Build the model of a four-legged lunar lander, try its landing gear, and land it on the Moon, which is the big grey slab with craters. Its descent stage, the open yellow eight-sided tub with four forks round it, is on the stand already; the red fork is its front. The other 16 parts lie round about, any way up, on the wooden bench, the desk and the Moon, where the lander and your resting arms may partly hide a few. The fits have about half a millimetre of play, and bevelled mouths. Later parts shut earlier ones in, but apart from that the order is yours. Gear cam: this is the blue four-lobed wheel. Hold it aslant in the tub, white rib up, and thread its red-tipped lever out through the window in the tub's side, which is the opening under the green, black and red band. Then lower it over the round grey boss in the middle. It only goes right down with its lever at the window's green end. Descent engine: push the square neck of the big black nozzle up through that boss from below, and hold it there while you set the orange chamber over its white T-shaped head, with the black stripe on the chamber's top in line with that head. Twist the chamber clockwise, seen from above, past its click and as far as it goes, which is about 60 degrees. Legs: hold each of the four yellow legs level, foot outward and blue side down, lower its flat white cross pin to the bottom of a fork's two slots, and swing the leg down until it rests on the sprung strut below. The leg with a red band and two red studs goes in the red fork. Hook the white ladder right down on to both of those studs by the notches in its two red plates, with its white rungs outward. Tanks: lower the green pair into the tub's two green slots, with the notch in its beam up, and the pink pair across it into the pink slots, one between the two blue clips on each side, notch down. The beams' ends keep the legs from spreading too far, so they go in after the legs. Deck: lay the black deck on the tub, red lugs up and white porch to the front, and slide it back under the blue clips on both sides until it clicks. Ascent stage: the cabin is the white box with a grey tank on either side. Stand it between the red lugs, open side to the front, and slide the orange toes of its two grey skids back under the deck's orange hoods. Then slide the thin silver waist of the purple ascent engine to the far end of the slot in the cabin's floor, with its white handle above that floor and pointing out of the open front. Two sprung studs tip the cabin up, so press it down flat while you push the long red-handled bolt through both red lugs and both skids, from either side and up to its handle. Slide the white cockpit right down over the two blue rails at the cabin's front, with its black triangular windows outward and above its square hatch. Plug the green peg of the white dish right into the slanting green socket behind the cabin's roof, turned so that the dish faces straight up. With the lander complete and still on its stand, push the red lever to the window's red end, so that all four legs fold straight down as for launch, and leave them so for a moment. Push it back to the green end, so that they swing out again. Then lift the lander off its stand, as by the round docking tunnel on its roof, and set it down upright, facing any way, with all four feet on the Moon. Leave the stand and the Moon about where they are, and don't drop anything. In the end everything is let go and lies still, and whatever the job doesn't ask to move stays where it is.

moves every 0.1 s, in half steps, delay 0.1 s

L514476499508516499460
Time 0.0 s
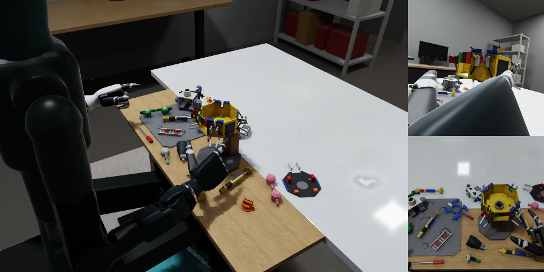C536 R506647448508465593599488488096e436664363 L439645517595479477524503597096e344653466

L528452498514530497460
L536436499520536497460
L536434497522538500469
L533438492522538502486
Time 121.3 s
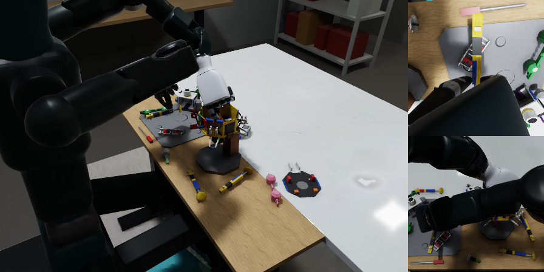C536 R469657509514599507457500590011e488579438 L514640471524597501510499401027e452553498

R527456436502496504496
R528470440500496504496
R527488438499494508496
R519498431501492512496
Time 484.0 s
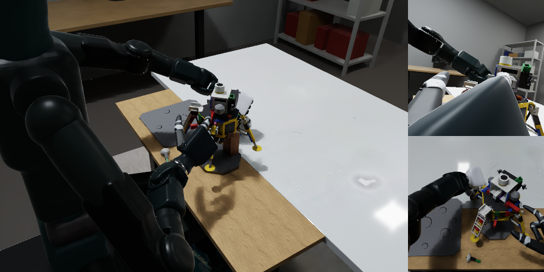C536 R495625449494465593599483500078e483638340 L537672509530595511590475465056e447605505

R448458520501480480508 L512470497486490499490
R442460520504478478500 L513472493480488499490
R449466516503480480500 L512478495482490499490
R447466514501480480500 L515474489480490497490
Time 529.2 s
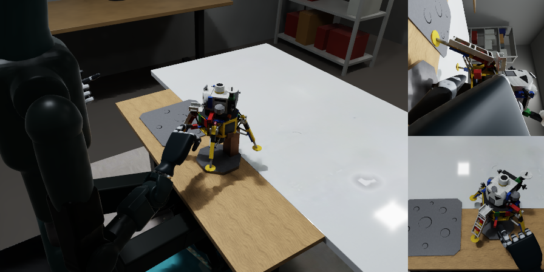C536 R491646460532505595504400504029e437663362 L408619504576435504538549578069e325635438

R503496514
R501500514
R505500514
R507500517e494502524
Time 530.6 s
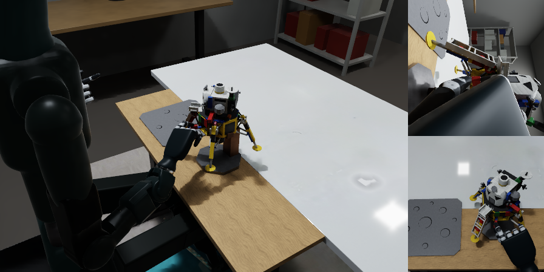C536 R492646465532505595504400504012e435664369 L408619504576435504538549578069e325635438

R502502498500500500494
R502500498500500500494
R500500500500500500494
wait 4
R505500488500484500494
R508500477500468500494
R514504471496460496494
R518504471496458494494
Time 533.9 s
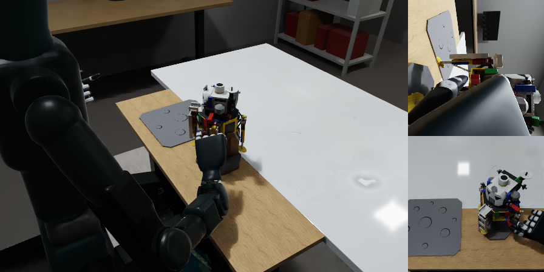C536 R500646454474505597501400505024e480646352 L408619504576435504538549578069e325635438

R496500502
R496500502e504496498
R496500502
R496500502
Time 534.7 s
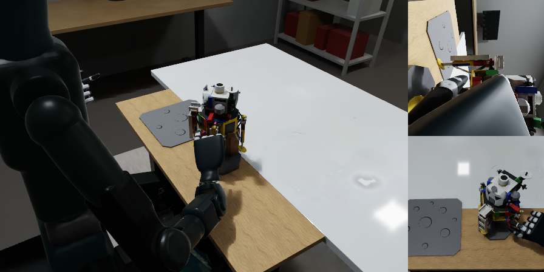C536 R499646454475505597502400505024e480646352 L408619504576435504538549578069e325635438

hold
hold
hold
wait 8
R500500500500500500472
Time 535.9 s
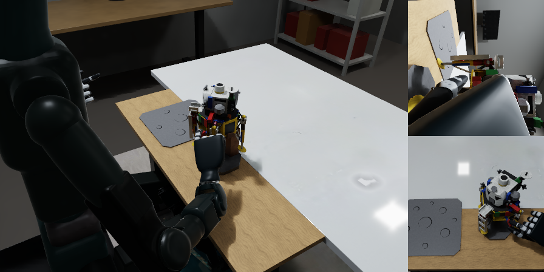C536 R499646454475505597502400505024e480646352 L408619504576435504538549578069e325635438

R500500500500500500472
R500500500500500500494
R500500500500500500494
R500500500500500500494
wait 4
R491500507500514498494
R485500515502530498494
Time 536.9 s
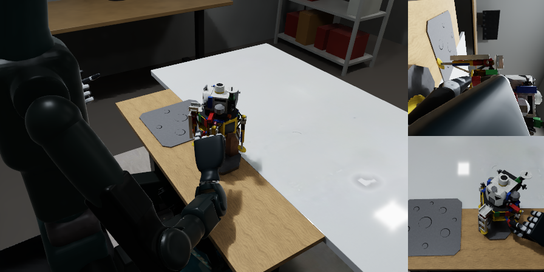C536 R499646455476505597501400506012e479647352 L408619504576435504538549578069e325635438

R481498519502536502494
R480498521504538504494
R480498523504538504494
R482498523504538504494
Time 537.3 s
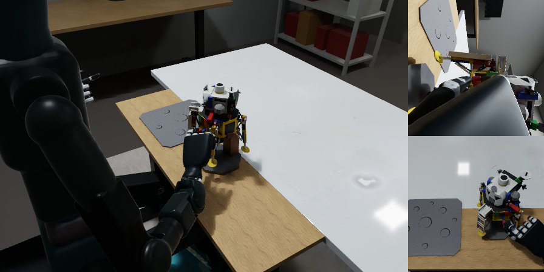C536 R496646458500506600500400506012e468653351 L408619504576435504538549578069e325635438

R484498523504536504494
R486498521506532504494e396544550
R491498517506522504494e402536551
R493498516505520508494
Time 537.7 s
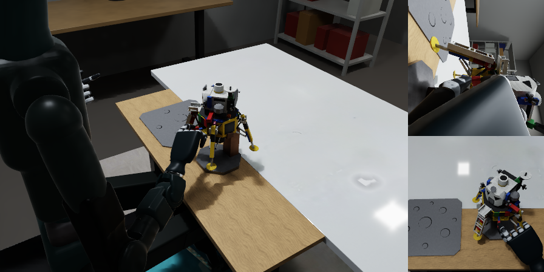C536 R493646462522505597500400506012e454660357 L408619504576435504538549578069e325635438

R493498518504520506494
R495498514502516504494e435514543
R495498514502516504494e426512549
R495500516504520504494
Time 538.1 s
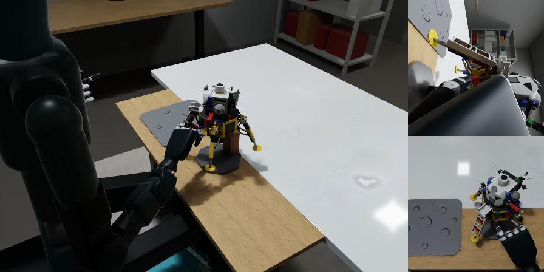C536 R493646465533505594502400505012e442663365 L408619504576435504538549578069e325635438

R495500514504516504494
R497498508504508504494e460502529
Re473500518
hold
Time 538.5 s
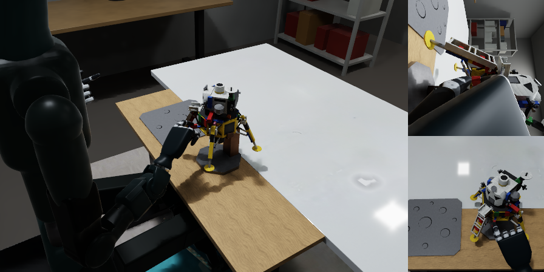C536 R492646466540504592503400503013e434664370 L408619504576435504538549578069e325635438

hold
hold
hold
hold
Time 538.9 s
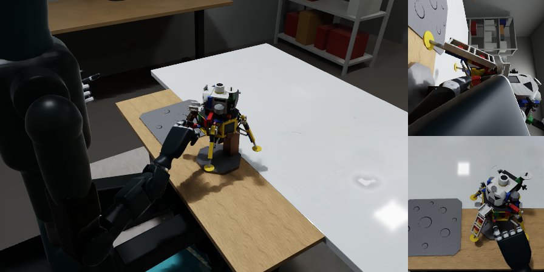C536 R492646466541504591504400503013e432664371 L408619504576435504538549578069e325635438

hold
hold
hold
R500500500500500500528 L526496504501512514475
R500500500500500500528 L554492508502522526475
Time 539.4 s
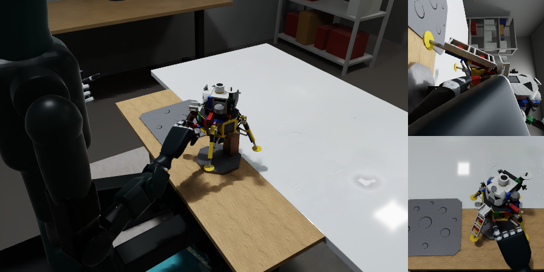C536 R492646466541504591504400503014e432664372 L409620504577436504538550577065e325635441

R500500500500500500515 L570484507508528529490
R500502498498498500506e477500514 L574480503512530527500
Re475500516 L550482502511522517500e473486622
R487498485 L552478500511522513500e482478637
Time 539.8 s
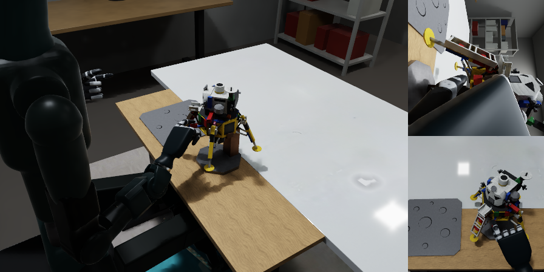C536 R493646466541505591503400504027e431664373 L421619506587452490540556573049e321636460

R480500470 L566488499509526519500
R488504467 L556484496509524515500
R491508453 L556478496513524511500e522472638
R490506439498502500500 L566480497515526513500e535458657
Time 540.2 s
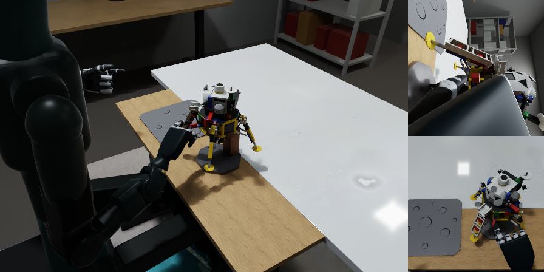C536 R490645463541504591504400502027e426664370 L432616507589462476543558569048e321633485

R492508443e464492465 L558484496515524513500
R497508436e467490457 L556482496515522509500
R497504428 L560482496515522509500e558456615
R500504420 L564478499517522509500e565442621
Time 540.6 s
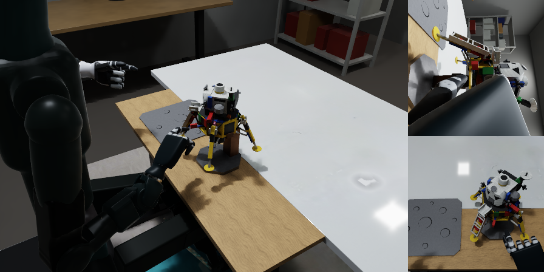C536 R489644452542503591504400501027e422663363 L443614506587472460549557566048e329627507

R496502417 L564478497519524509500
R492496417 L565478495520522507500
R488492419496496498500 L565476495520520505500e578434590
R492498449494496498500 L567474491523522508500e586418589
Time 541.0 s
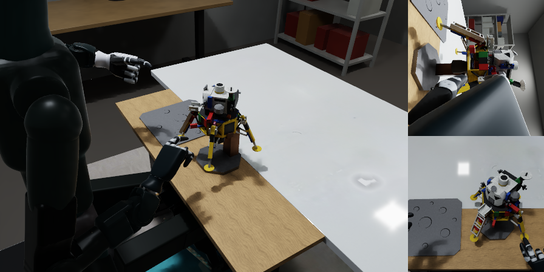C536 R488642438542502591505400500027e420660351 L455612505581482445555553564048e342617527

R496506478494498498500 L573470489527524508500
R496504494 L559470492522520504500
R498502496 L561468490522520502500
L565474483526522504500
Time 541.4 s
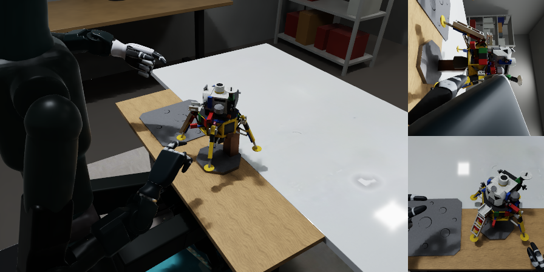C536 R488642433541504591504400502027e419658346 L467608503573495432561548563048e358604540

L555472486522516502500
L555466484526516500500e578420528
L564472479530520502500
L551470484524516500500
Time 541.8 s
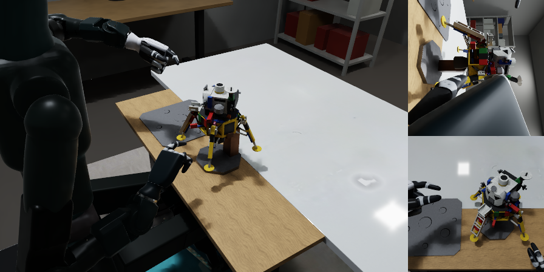C536 R488642433541504591504400502027e418658346 L477607500565509424567542562048e373592546

L556468480526516498500
L560480468530520504500
L548478473522514502500
L550472470526514498500
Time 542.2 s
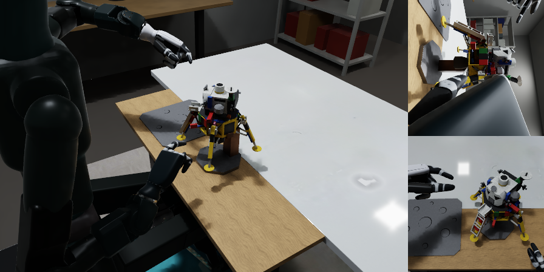C536 R488642433541504591504400503027e418658346 L488604496556523420572533560048e388579547

L557486464534518503500e586414478
L540486471524514500500
L543482465526514498500
L549496461534514503500
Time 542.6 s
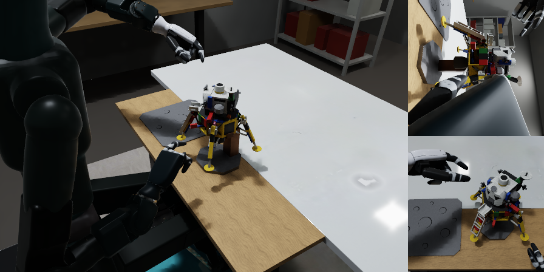C536 R488642433541504591504400503027e418658346 L496602491548538421577524559048e402566543

L554504448538518505500
L550500446538516503500
L533498464526510502500e558432450
L524502470522508500500
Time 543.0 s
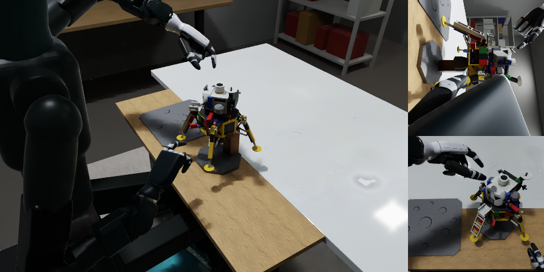C536 R488642433541504591504400503027e418658346 L505604481538558428583514555048e418553534

L524506476522506500500
L520512475520506501500
L518510479518506501500
L511504491510502501500e520464467
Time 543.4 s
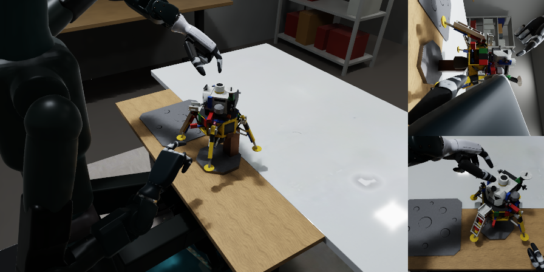C536 R488642433541504591504400503027e418658346 L508606478536566434584508553048e424547528

L509504493508502501500e516466467
L509504493512502499500
L511504489512502499500
L507506486510502501500
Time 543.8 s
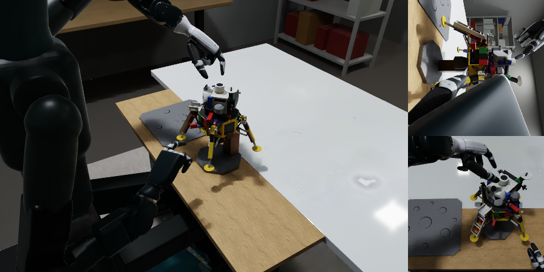C536 R488642433541504591504400503027e418658346 L510607476534570438585505553048e428542522

L507510490510502501500e519468459
L509508493508502501500e517464457
L506500496508502501500
L504494498
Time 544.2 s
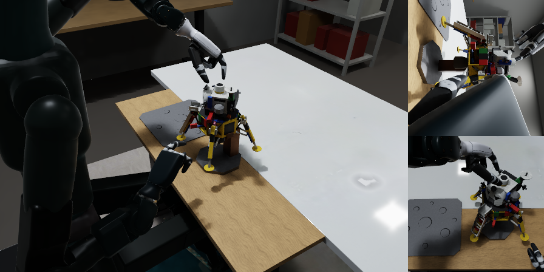C536 R488642433541504591504400503027e418658346 L511610474532574441586503552048e431538517

hold
hold
hold
L502506498
L504510494498500498500
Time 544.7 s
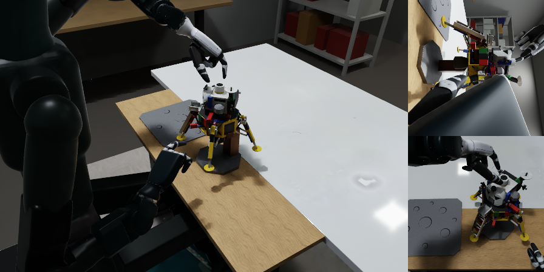C536 R488642433541504591504400503027e418658346 L511609474533575442586503551048e431537515

L507512492
L505516490500502500500e514488473
L505514490500504500500e517480465
L504508496
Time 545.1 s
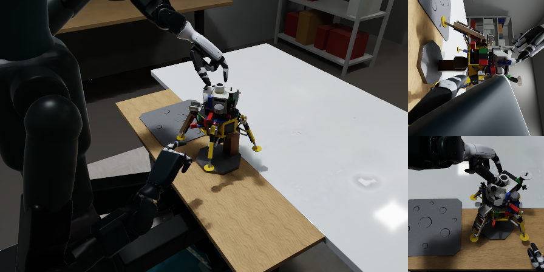C536 R488642433541504591504400503027e418658346 L512612472532574440586503550048e434537513

L506504494
L507510492
L505512490e516492473
L505510492e514488469
